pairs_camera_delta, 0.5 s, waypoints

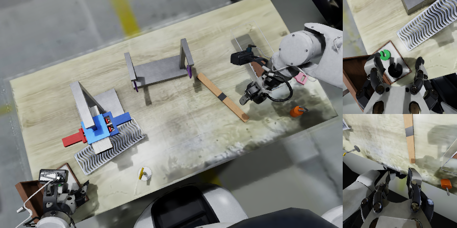R 242 -46 812, -33 47 82, 80 -32 50, 46. L -317 220 805, -10 -41 91, 99 3 12, 88. Camera 908, 0 -26 -96

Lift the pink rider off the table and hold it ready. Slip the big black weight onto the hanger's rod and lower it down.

R: position x=+78 y=-39 z=+14 rotation rx=+3.1 ry=+0.0 rz=-9.1 grip=+6 | L: position x=+7 y=+12 z=-2 rotation rx=+1.6 ry=-1.3 rz=-10.2 grip=-1
